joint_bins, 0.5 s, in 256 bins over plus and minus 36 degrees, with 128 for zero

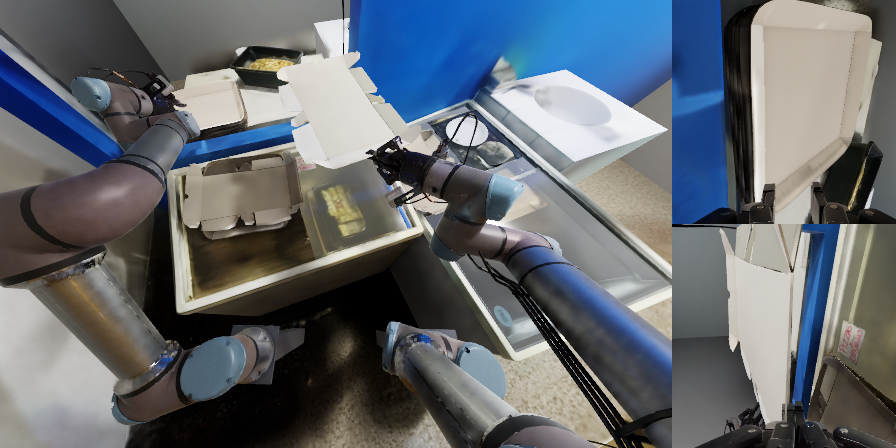R joints 76 -100 134 -183 -35 249, 504 -68 378, 67 69 -28, -25 -15 -96, 2. L joints 109 -47 62 -155 -108 87, 857 654 286, 79 -6 -61, 61 27 75, 30. Camera 99 15 749, 46 2 -89, 2 -100 -1

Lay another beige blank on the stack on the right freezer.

92 114 100 220 151 72 1 128 128 128 128 128 128 87
